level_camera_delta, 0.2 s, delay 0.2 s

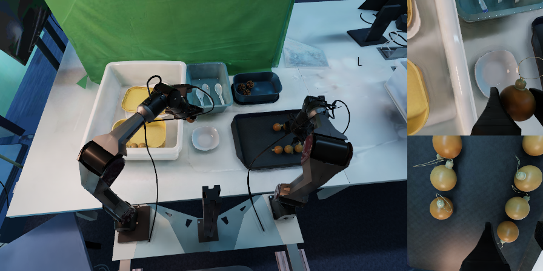R 373 803 462, 0 100 0, 27 0 -96, 51. L -55 695 497, 27 92 29, 96 -23 -18, 36. Camera 893, 0 86 51, 100 1 0

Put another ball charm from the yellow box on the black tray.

R501503499498500500501 L637557496515545507490
